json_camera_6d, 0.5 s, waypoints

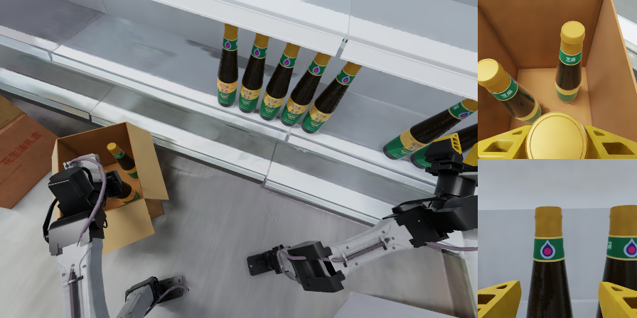R 516 -37 432, 37 -92 13, 93 37 -6, 54. L -424 57 599, -38 -36 85, 91 -30 27, 33. Camera 905, 11 -46 -88
{"right": {"position": [0.516, -0.037, 0.432], "rotation": [-0.012, -0.142, -0.990, 0.929, 0.366, -0.064], "gripper": 0.054}, "left": {"position": [-0.424, 0.057, 0.599], "rotation": [-0.156, -0.882, -0.444, 0.914, -0.300, 0.274], "gripper": 0.033}}

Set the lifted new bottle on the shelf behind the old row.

{"right": {"position": [0.456, -0.009, 0.431], "rotation": [0.031, -0.144, -0.989, 0.965, 0.263, -0.008], "gripper": 0.055}, "left": {"position": [-0.411, 0.018, 0.514], "rotation": [-0.103, -0.821, -0.562, 0.914, -0.301, 0.273], "gripper": 0.000}}
